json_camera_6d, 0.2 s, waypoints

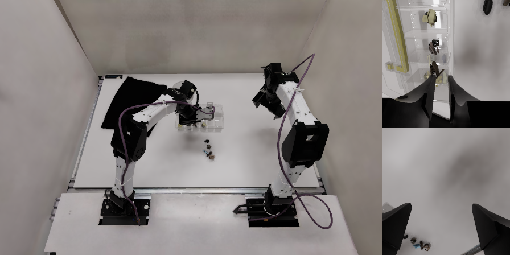R 344 -78 969, 30 23 93, 71 59 -38, 86. L -6 -31 1035, 43 35 84, -5 93 -36, 19. Camera 954, -1 -52 -85
{"right": {"position": [0.344, -0.078, 0.969], "rotation": [0.633, -0.774, -0.013, 0.715, 0.590, -0.375], "gripper": 0.086}, "left": {"position": [-0.006, -0.031, 1.035], "rotation": [0.903, -0.108, -0.416, -0.054, 0.932, -0.359], "gripper": 0.019}}

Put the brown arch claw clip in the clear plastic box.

{"right": {"position": [0.344, -0.077, 0.969], "rotation": [0.637, -0.771, -0.015, 0.709, 0.593, -0.381], "gripper": 0.086}, "left": {"position": [-0.010, -0.038, 1.054], "rotation": [0.909, -0.118, -0.400, -0.023, 0.943, -0.332], "gripper": 0.012}}
